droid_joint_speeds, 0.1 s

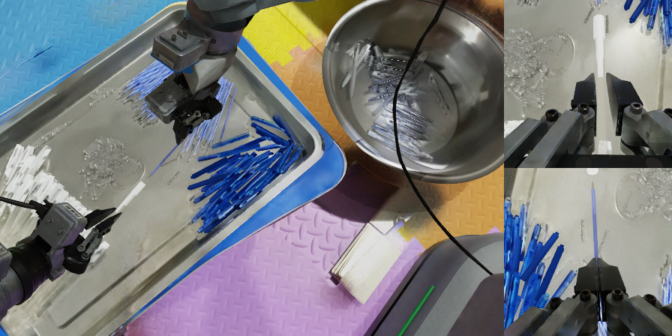R joints 25 63 -72 74 48 -30 -51, 549 28 74, 0 49 -87, 100 0 0, 2. L joints -2 -40 38 -68 -28 8 76, 549 185 75, 1 -68 -74, -100 -1 0, 11. Camera 324 125 734, 15 -20 -97, -78 -63 1

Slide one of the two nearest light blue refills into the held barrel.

[-0.01, 0.09, 0.00, -0.08, 0.00, -0.02, 0.01, 1.00, 0.00, 0.00, 0.00, 0.00, 0.00, 0.00, 0.00, 1.00]
